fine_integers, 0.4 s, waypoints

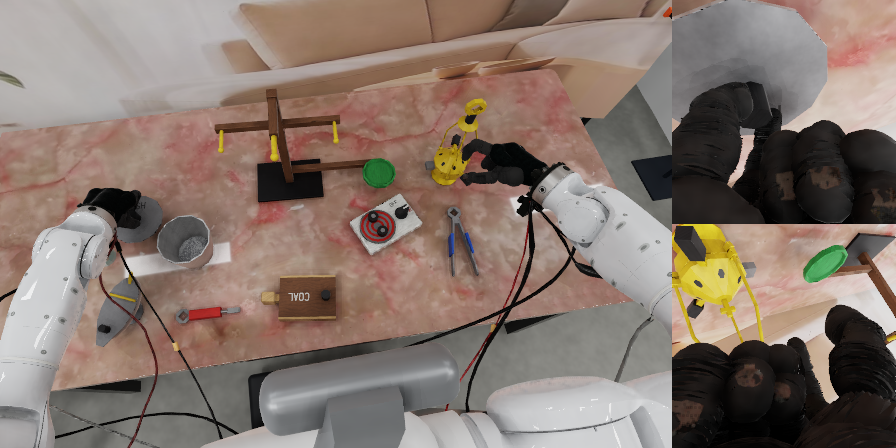R 479 -381 194, 20 87 -45, -98 20 -4, 31, tips 9 -124 200, 7 -169 199, 8 -122 130, 21 -121 123, 31 -118 111. L 550 369 76, 8 -25 -96, 97 26 2, 18, tips -3 125 187, -7 162 189, -1 122 125, 9 123 120, 18 125 100. Camera 78 -32 914, 40 -7 -91, -17 -99 0
47897,-38065,19431,-13687,16359,8034,3136,885,-12373,19992,680,-16913,19867,827,-12191,12963,2118,-12057,12329,3144,-11805,11130,54959,36949,7628,17767,23069,-2178,1846,-311,12517,18704,-678,16196,18934,-93,12182,12542,873,12300,11981,1772,12485,10046

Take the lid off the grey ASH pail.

50200,-41748,21873,-11793,15790,8047,3430,968,-12455,19951,681,-16911,19866,827,-12191,12963,2118,-12057,12328,3149,-11804,11136,53552,37323,3664,17738,23264,-2362,0,-319,12509,18710,-680,16201,18937,-93,12182,12542,876,12299,11985,1775,12484,10049
